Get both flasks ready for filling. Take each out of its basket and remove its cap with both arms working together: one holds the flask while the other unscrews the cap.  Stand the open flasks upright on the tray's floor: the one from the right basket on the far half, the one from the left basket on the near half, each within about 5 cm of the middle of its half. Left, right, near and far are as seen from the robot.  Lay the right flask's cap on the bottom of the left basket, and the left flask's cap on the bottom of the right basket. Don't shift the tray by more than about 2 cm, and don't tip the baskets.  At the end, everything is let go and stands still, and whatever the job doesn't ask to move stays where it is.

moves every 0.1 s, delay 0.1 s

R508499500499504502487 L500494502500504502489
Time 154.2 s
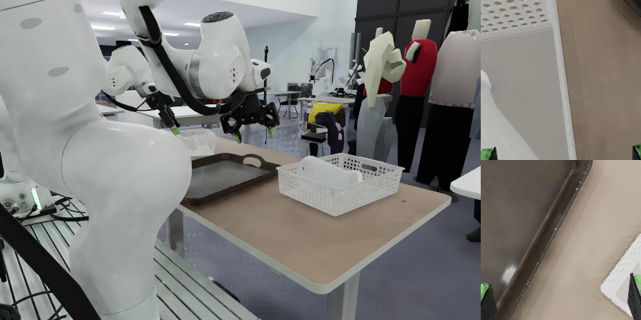C515 R510544467526582551596482480081e446444343 L442555553549586517515511402082e318444507

R516497500497507504487 L500489503501507503489
R527495500495511507489 L501479506501511506490
R531495501494514509500 L500476506502514507500
R534496501493515510500 L500473508501515508500
R534497502493515509500 L500474507501515508500
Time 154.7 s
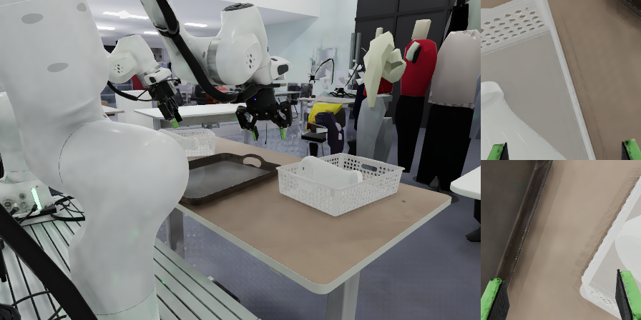C515 R521543467525588540593490464068e449444349 L442547555543589512496515401070e315444509

R534498501494515509500 L500475506501516508500
R534500501494515509500 L501475507501516508500
R533502501494515510500 L501476507501516508500
R534502501493515510500 L502476507502516508500
R534503501493515510500 L502475507502516508500
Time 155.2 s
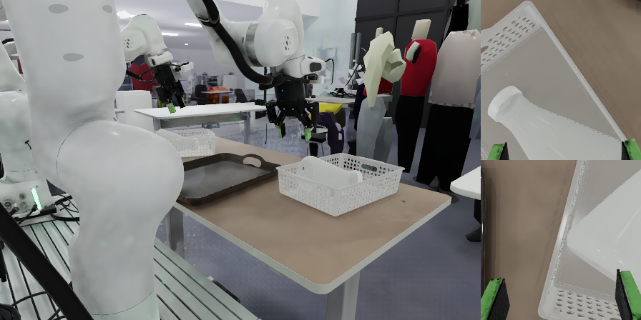C515 R539543467518596524580500439068e460445361 L441534559532595503465515407070e314444511

R534503501493515509500 L500475508502515508500
R534505501494515509500 L500475509501515508500
R534507500494515510500 L501476508502516508500
R534508501494515510500 L502475508502516508500
R534508502494515510500 L501475508502515508500
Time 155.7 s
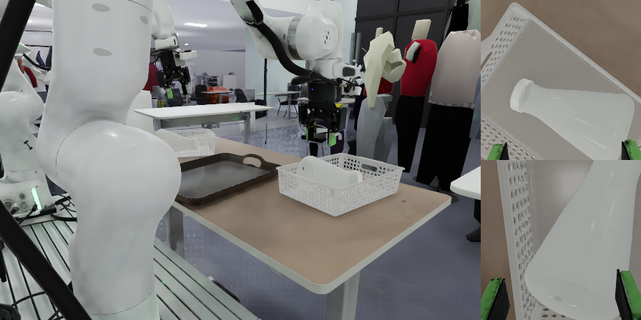C515 R556547467505599509559504419068e475451375 L441521563519598499438511422070e321445513

R532509503494514510500 L500475508502515508500
R528508502495512509500 L500478508502513507500
R521506502496509506500 L501484505501509505500
R515504501497507505500 L501488504501507504500
R513504501497506504500 L500489504501507504500
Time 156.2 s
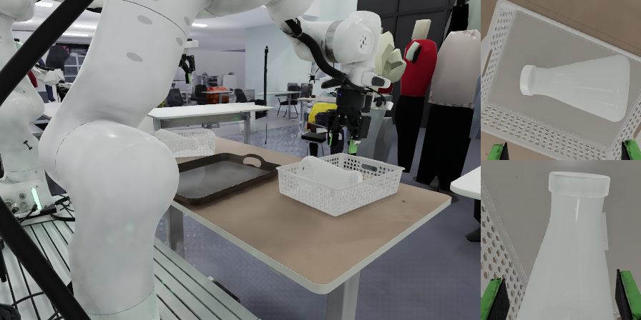C515 R570552467492600499539502408068e490463387 L441511566507600499421505438070e328445515

R514504501498506504500 L500489504501506503500
R511504502498505503500 L500491503500504502500
R508502501499504503500 L500494503500503502500
R504500501 L500496501
R505501500500502501500 L501496501500502501500
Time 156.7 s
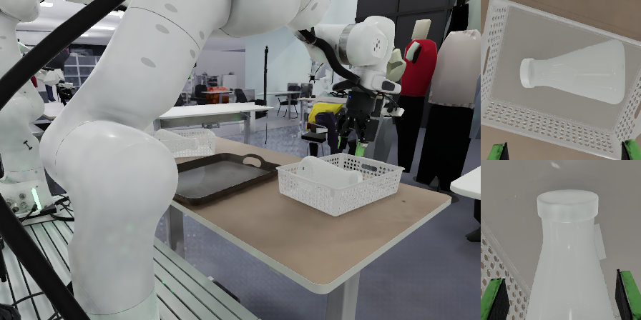C515 R575554468486599496531501405068e497470391 L441507568502600499416501445070e332446516

R505501500499502501500 L500496501500503501500
R506502501499503502500 L500494502501503502500
R507503501499503502500 L501494502501503502500
R505502501 L501496501
R502500501 L500498500
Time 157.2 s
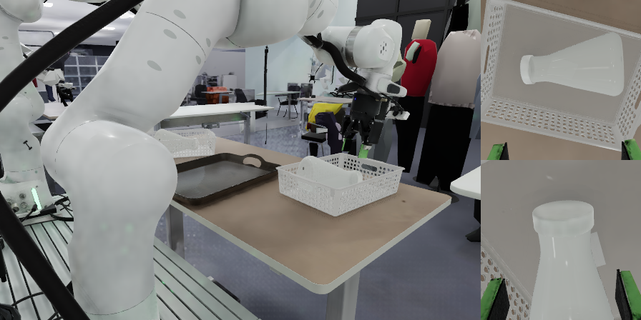C515 R578556468484599496527500404068e500474393 L441505568500600500414500449070e334446516

hold
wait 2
R497511498
R495524496
R494532496
R495527497
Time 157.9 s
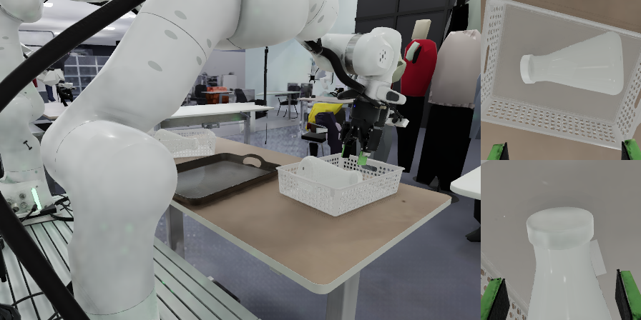C515 R577562467483599495527500404068e500474393 L441505568500600500414500449070e334446516

R496519499
R497515499
R498513499
R498511499
R499509500
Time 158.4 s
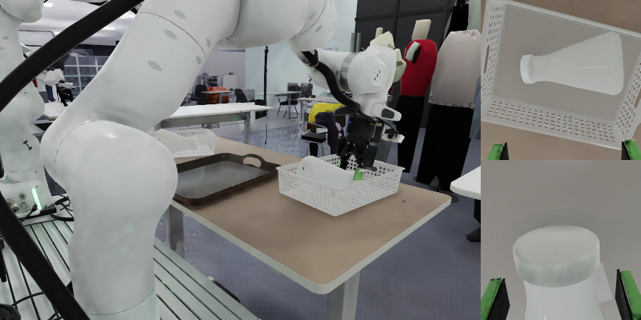C515 R575572466484599495527500404068e500474393 L441505568500600500414500449070e334446516

R499508500
R499507501
R499508500
R499507500
R500505500500499500460
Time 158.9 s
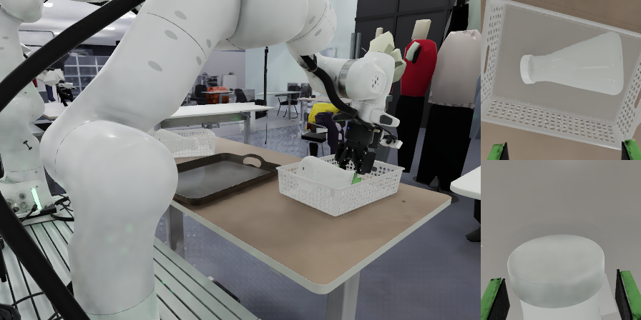C515 R574575466484599495527500404068e500474393 L441505568500600500414500449070e334446516

R500502500500499500460
R501501501500500500460
R500501500500500500460
R500500500500500500460
R500500500500500500460
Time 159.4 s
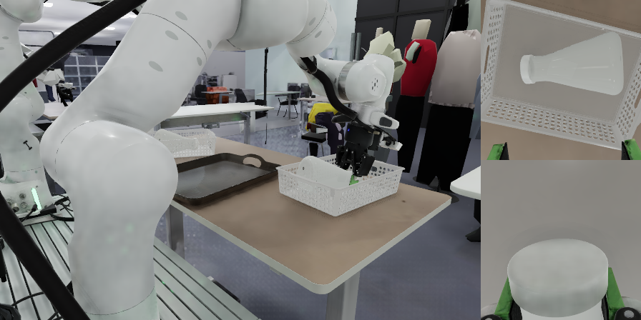C515 R574576466484599495527500404048e500474393 L441505568500600500414500449070e334446516

R500487500500500500460 L502500497
R500473500 L504500493500499500500
R498462501501499500490 L506501491500498500500
R496462501502499500490 L506501491500497500500
R495466501502498499490 L507501492
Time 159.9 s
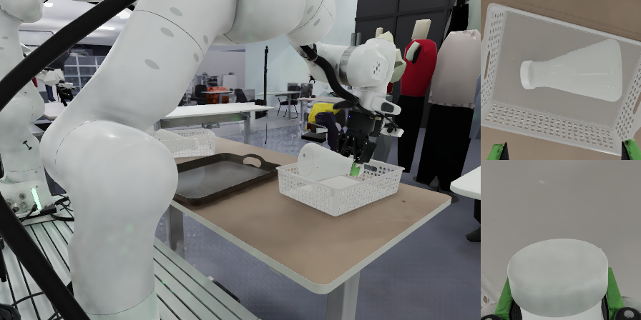C515 R574565466484599496528501404048e498471392 L443505566500600500415500448070e335446516

R496477500 L505500495
R491477503504497498490 L506501493500498500500
R488475506508495496490 L507501490500496500500
R484467507510493495490 L510501486500496500500
R488479502506496497490 L507501492
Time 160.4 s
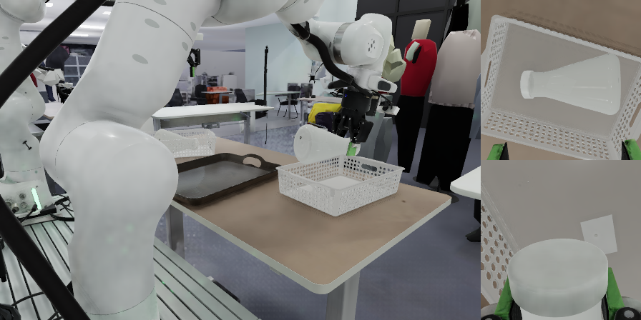C515 R570551468488599504534508406048e492464387 L446505561500600499417500444070e336446515

R488486504507495497490 L507501492500498500500
R485484509511493495490 L509501487500496500500
R482478507510494495490 L511501485501497500500
R478478505511493495490 L512502485501496501500
R479484511513490494490 L512501485500495500500
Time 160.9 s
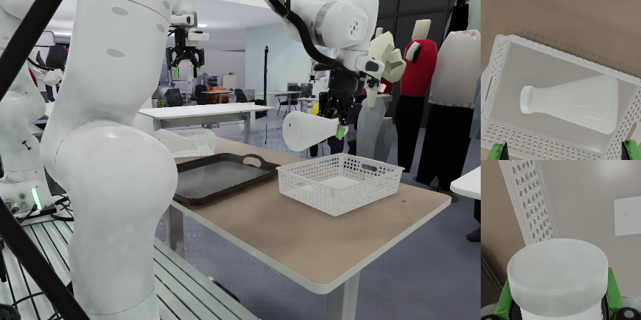C515 R562539472494598519545520413047e481454378 L450505555500600500420500440070e338447514

R484490507510494495490 L509500488500497500500
R481488505509494495490 L509501486500497500500
R480489511513491494490 L511501485501495500500
R472489514516490492490 L516501477501495500500
R470489510515490492490 L516502478501495501500
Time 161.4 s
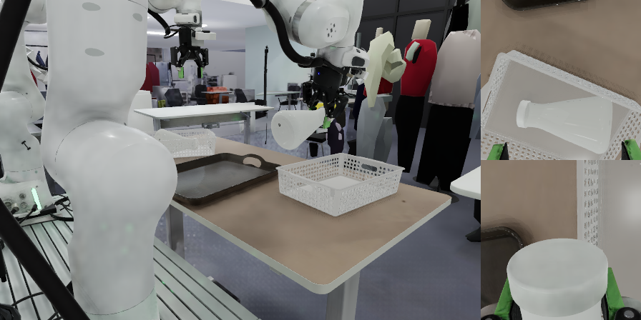C515 R552533477498592539561532427047e471449370 L456506546500600500424500435070e341448513

R473493511515489492490 L514501481500494501500
R474496512516489493490 L514501480500494500500
R474498512516490493490 L515501478500495500500
R472498512516490492490 L515501479500495500500
R473499512516490492490 L515501479500495500500
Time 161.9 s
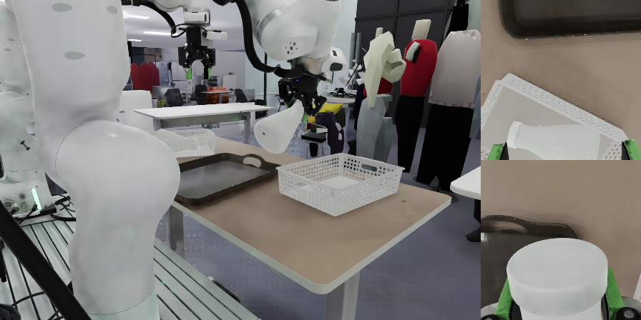C515 R538529483499578563578540452047e461445362 L464506535500600500431500428070e347449512

R474500512516489492490 L515501479500495500500
R475500512516489493490 L514501479500494500500
R475500511516490493490 L515501479500494500500
R473500511516490492490 L515501479500495500500
R472500511516490492490 L515501478500495501500
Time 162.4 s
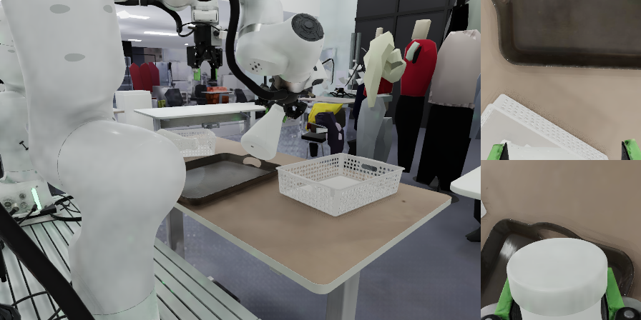C515 R524530490493557582590540480047e458445360 L471507524500600500438500421070e354452510

R473500512515489493490 L515502479500494501500
R474501511515489493490 L515502479500494500500
R474502512516490492490 L515501479500495500500
R472503512516490492490 L514500479500495500500
R471504513515490493490 L514501480500495500500
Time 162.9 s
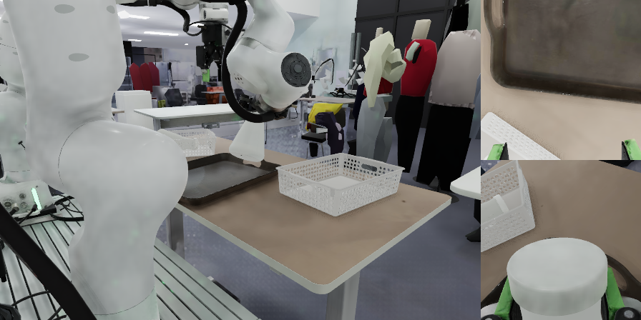C515 R507530496480531593596527511047e459445361 L480507512500600500447500415070e362456507

R472502513515490493490 L514501481500495500500
R473503512515490493490 L511501484500496500500
R475504510513491494490 L510500487500497500500
R483503507509494496490 L507501491500497500500
R486502506507495496490 L505500495
